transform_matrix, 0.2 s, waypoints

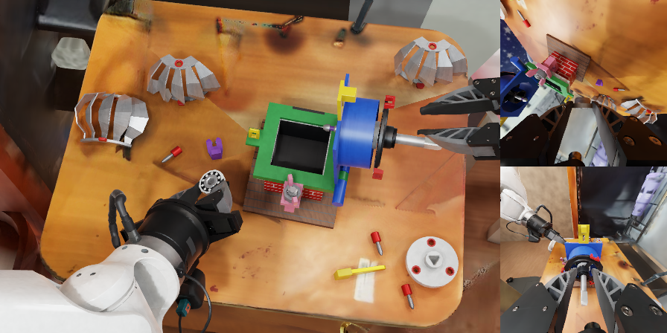R 439 -197 217, 20 86 -46, 98 -22 0, 27. L 408 61 122, 75 -33 -58, 4 89 -45, 32. Camera 95 19 924, 39 -1 -92, -2 -100 0
right matrix: 0.104 0.975 0.196 0.439 0.452 -0.222 0.864 -0.197 0.886 -0.001 -0.463 0.217; gripper: 0.027
left matrix: -0.662 0.045 0.748 0.408 -0.307 0.894 -0.325 0.061 -0.683 -0.445 -0.579 0.122; gripper: 0.032

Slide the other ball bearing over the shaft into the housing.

right matrix: 0.118 0.973 0.200 0.439 0.497 -0.232 0.836 -0.203 0.860 0.001 -0.510 0.203; gripper: 0.028
left matrix: -0.678 0.024 0.735 0.411 -0.348 0.870 -0.349 0.056 -0.648 -0.492 -0.581 0.128; gripper: 0.022
